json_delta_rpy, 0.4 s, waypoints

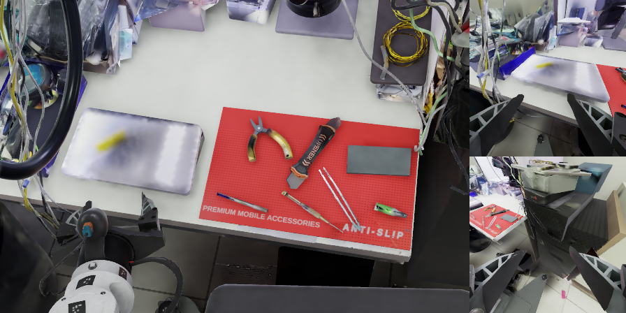R 262 -398 146, 75 31 -58, 40 -92 2, 82. L 347 295 33, 84 18 -51, 20 -98 -1, 82. Camera 26 12 856, 43 12 -89, 7 -99 -10

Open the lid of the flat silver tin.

{"left": {"position": {"x": -1.9, "y": -8.7, "z": -1.9}, "rotation": {"roll": -0.4, "pitch": 0.1, "yaw": 0.8}}}
